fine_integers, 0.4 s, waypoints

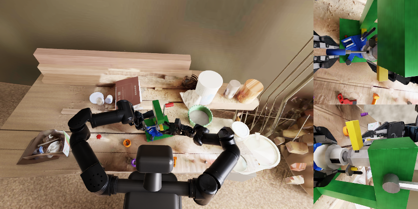R 457 -38 127, 23 94 -26, 97 -24 0, 56. L 428 78 166, 10 -34 -93, -96 -28 -1, 15. Camera -110 -7 1276, 56 0 -83, 4 -100 2
45703,-3783,12680,-15946,-12515,-12264,5582,42823,7759,16649,23139,-17434,4304,1503

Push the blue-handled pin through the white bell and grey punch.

45681,-3815,13507,-15951,-12494,-12211,4182,42847,7725,16691,23229,-17337,4401,0
